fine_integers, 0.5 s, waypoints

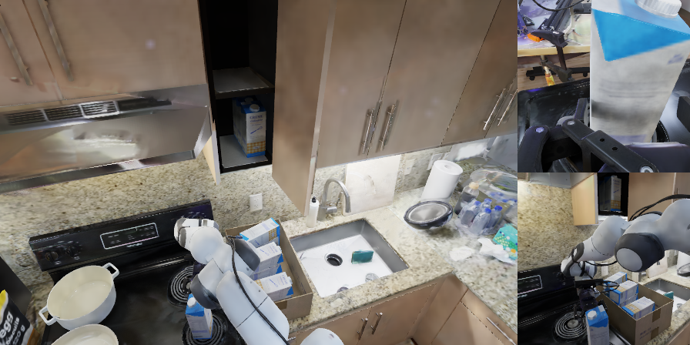R 409 276 128, -92 12 -36, 13 99 1, 86. Camera -253 157 1198, 81 -15 -57, -18 -98 -1
40926,27615,12830,-1152,-19414,-981,8578

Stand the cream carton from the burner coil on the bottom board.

42239,29022,17125,2331,-21702,1768,8580
